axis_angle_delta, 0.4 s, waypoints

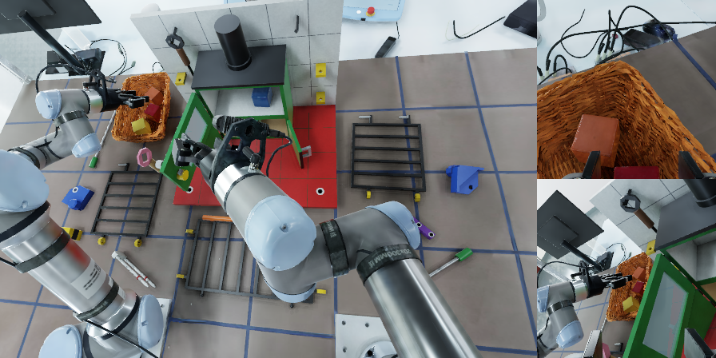R 424 30 438, 66 61 -43, 24 -71 -66, 63. L 790 448 135, 64 -28 -72, -41 -91 -1, 61. Camera 160 -198 895, 37 18 -91, 7 -98 -16

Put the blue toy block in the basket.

right position: 5.5 -1.3 -6.0; rotation: -0.68 -0.52 -0.51 17.1; gripper: 6.4
left position: -0.1 0.0 -0.1; rotation: -0.44 0.90 0.05 0.2; gripper: 6.1
